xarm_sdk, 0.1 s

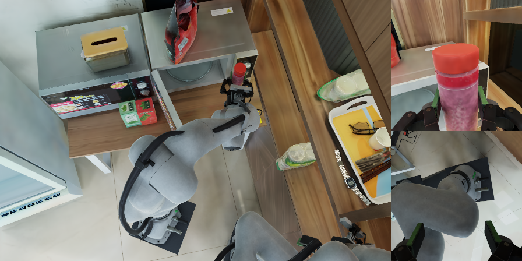R 18 -332 447, 3 34 -94, -23 -91 -34, 86. L 615 90 322, 97 24 -8, 24 -97 -4, 50. Camera -111 11 1589, 32 12 -94, 35 -94 0
right.set_servo_cartesian([18.0, -332.4, 446.8, -160.0, 3.1, -13.3])
right.set_gripper_position(849)
left.set_servo_cartesian([614.7, 90.4, 321.9, -156.8, -84.7, -9.2])
left.set_gripper_position(498)

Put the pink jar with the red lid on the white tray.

right.set_servo_cartesian([17.8, -332.2, 446.8, -160.0, 3.1, -13.3])
right.set_gripper_position(848)
left.set_servo_cartesian([602.4, 50.9, 382.9, -147.4, -85.9, -25.6])
left.set_gripper_position(98)
